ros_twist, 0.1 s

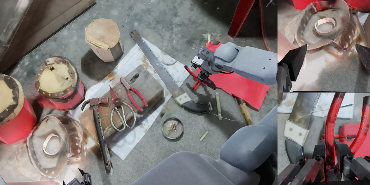R 364 -501 133, 18 8 -98, 41 -91 0, 15. L 309 212 197, 79 7 -60, 9 -100 0, 74. Camera 88 35 1452, 27 -19 -95, -57 -82 0

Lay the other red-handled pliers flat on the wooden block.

right_twist: {linear: {x: 0.072, y: 0.124, z: 0.037}, angular: {x: 0.00, y: 0.00, z: 0.00}}
right_gripper: {position: 0.000}
left_twist: {linear: {x: 0.000, y: 0.000, z: 0.000}, angular: {x: 0.00, y: 0.00, z: 0.00}}
left_gripper: {position: 0.075}
